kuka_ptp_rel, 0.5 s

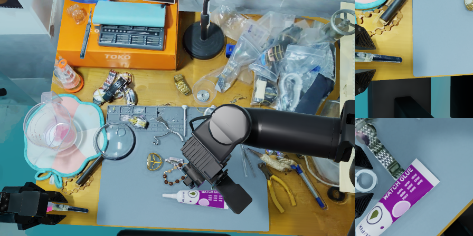R joints -88 -30 104 -107 30 -53 67, 289 -56 19, -1 0 -100, -71 71 1, 35. L joints 79 58 54 -143 6 15 -64, 183 296 38, 0 -43 -90, -100 0 1, 29. Camera 162 -4 987, 28 2 -96, 6 -100 0

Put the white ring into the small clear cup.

R: PTP_REL {A1 -5.37, A2 -3.87, A3 -1.03, A4 -5.06, A5 -14.02, A6 11.86, A7 8.64}
R: GRIP(0.0)
L: PTP_REL {A1 -5.42, A2 -2.60, A3 16.37, A4 6.35, A5 9.39, A6 -3.87, A7 -17.89}
L: GRIP(30.2)
